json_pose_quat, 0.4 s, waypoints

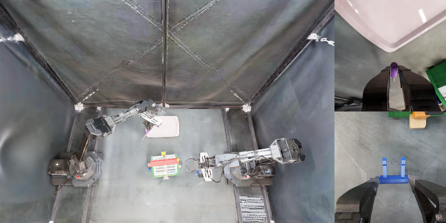R -17 -199 74, -6 33 -94, 100 8 -3, 45. L 233 95 82, -32 9 -94, -54 -84 10, 10. Camera -208 8 1243, 44 -2 -90, 0 -100 3
{"right": {"position": [-0.017, -0.199, 0.074], "rotation": [0.137, -0.668, -0.723, -0.105], "gripper": 0.045}, "left": {"position": [0.233, 0.095, 0.082], "rotation": [0.003, 0.944, -0.285, -0.167], "gripper": 0.010}}

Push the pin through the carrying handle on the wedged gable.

{"right": {"position": [0.026, -0.159, 0.091], "rotation": [0.160, -0.650, -0.728, -0.149], "gripper": 0.000}, "left": {"position": [0.225, 0.035, 0.099], "rotation": [0.073, 0.962, -0.200, -0.171], "gripper": 0.000}}
